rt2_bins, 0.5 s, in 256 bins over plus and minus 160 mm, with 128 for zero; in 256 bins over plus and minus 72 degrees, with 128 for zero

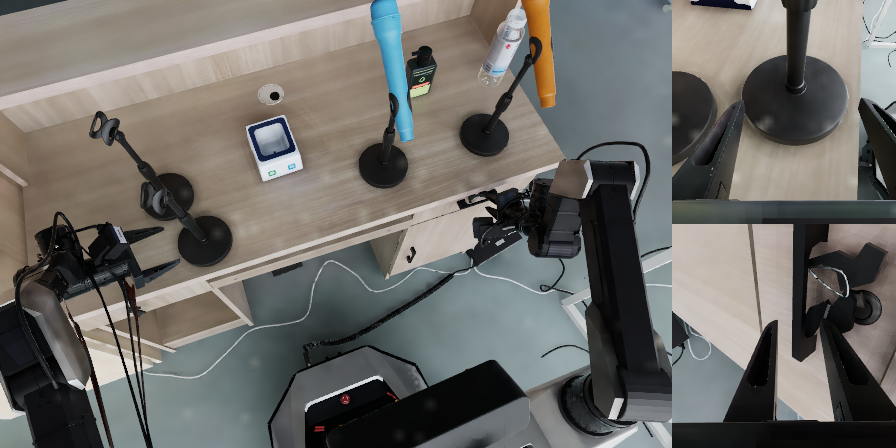R 413 -474 -77, 73 6 -68, 68 -3 73, 26. L 519 237 73, 17 -93 -32, -98 -18 0, 74. Camera 126 37 879, 36 -14 -92, -37 -93 0

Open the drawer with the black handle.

0 137 129 118 128 128 128 203 128 128 128 128 128 128 77
